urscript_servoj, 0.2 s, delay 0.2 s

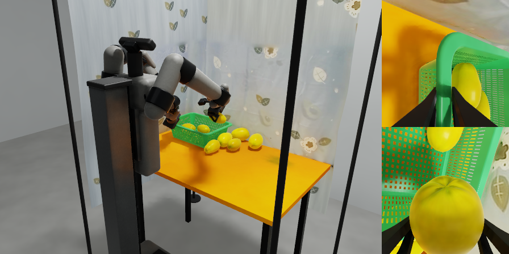R joints -54 10 -57 -75 -22 35 -51, 604 32 159, 41 21 -89, 89 14 44, 63. L joints -83 23 -117 -87 -114 -56 -35, 460 250 104, 63 48 -62, 71 -3 70, 16. Camera -812 -937 720, 72 60 -34, 64 -77 0
servoj([-0.9377, 0.1790, -0.9953, -1.3003, -0.3846, 0.6065, -0.8984]) # right
rq_move(76) # right
servoj([-1.4546, 0.4061, -2.0426, -1.5180, -1.9937, -0.9846, -0.6133]) # left
rq_move(211) # left

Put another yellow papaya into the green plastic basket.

servoj([-0.8395, -0.0073, -0.9283, -1.1280, -0.4365, 0.6840, -0.7843]) # right
rq_move(91) # right
rq_move(229) # left
